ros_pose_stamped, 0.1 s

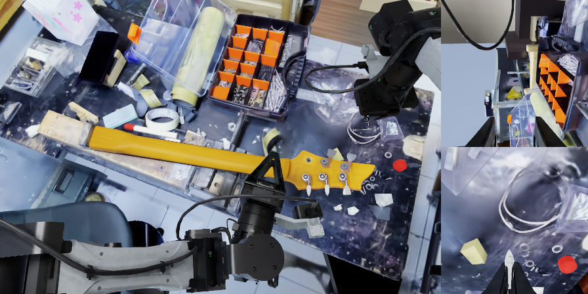R 407 -150 102, -7 1 -100, 22 -97 -3, 5. L 239 34 192, 99 -12 -10, -11 0 -99, 29. Camera 70 40 721, 32 16 -93, 20 -97 -10
right_pose: {position: {x: 0.4074, y: -0.1502, z: 0.1020}, orientation: {x: -0.993, y: -0.114, z: 0.033, w: 0.010}}
right_gripper: {position: 0.0048}
left_pose: {position: {x: 0.2392, y: 0.0336, z: 0.1921}, orientation: {x: -0.497, y: 0.552, z: -0.505, w: 0.439}}
left_gripper: {position: 0.0291}

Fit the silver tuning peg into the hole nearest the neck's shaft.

right_pose: {position: {x: 0.3966, y: -0.1377, z: 0.1190}, orientation: {x: -0.999, y: 0.007, z: 0.030, w: 0.041}}
right_gripper: {position: 0.0000}
left_pose: {position: {x: 0.2395, y: 0.0337, z: 0.1922}, orientation: {x: -0.497, y: 0.553, z: -0.505, w: 0.439}}
left_gripper: {position: 0.0301}
